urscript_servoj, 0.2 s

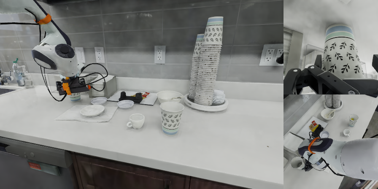R joints 12 10 10 -135 92 152 -127, 523 268 77, 29 65 -70, -91 42 1, 88. Camera 141 -562 343, 74 58 -35, 61 -79 -2
servoj([0.2094, 0.1820, 0.1720, -2.3493, 1.6052, 2.6562, -2.2100])
rq_move(0)

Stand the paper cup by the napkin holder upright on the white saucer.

servoj([0.2197, 0.2469, 0.1784, -2.2933, 1.6288, 2.6762, -2.2355])
rq_move(1)
